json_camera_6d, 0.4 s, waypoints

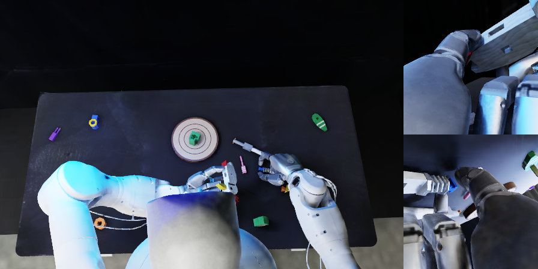R 206 120 1258, -49 24 84, -16 92 -35, 23, tips -45 -78 200, -44 -110 200, -26 -75 100, -5 -78 94, 13 -85 83. L 77 114 1093, 70 -51 -50, 71 43 55, 33, tips -44 77 196, -46 121 198, -25 76 99, -4 79 94, 15 84 84. Camera 1231, -1 -36 -93
{"right": {"position": [0.206, 0.120, 1.258], "rotation": [0.858, 0.310, 0.409, -0.164, 0.921, -0.354], "gripper": 0.023, "thumb": [-0.045, -0.078, 0.200], "index": [-0.044, -0.110, 0.200], "middle": [-0.026, -0.075, 0.100], "ring": [-0.005, -0.078, 0.094], "little": [0.013, -0.085, 0.083]}, "left": {"position": [0.077, 0.114, 1.093], "rotation": [0.063, 0.745, -0.664, 0.713, 0.432, 0.552], "gripper": 0.033, "thumb": [-0.044, 0.077, 0.196], "index": [-0.046, 0.121, 0.198], "middle": [-0.025, 0.076, 0.099], "ring": [-0.004, 0.079, 0.094], "little": [0.015, 0.084, 0.084]}}

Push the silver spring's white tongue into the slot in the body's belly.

{"right": {"position": [0.205, 0.121, 1.261], "rotation": [0.858, 0.309, 0.410, -0.162, 0.921, -0.354], "gripper": 0.024, "thumb": [-0.045, -0.079, 0.200], "index": [-0.044, -0.110, 0.200], "middle": [-0.026, -0.075, 0.100], "ring": [-0.005, -0.078, 0.094], "little": [0.013, -0.085, 0.083]}, "left": {"position": [0.077, 0.114, 1.093], "rotation": [0.063, 0.745, -0.664, 0.714, 0.431, 0.552], "gripper": 0.000, "thumb": [-0.044, 0.076, 0.196], "index": [-0.045, 0.120, 0.198], "middle": [-0.025, 0.077, 0.099], "ring": [-0.004, 0.079, 0.094], "little": [0.015, 0.084, 0.084]}}
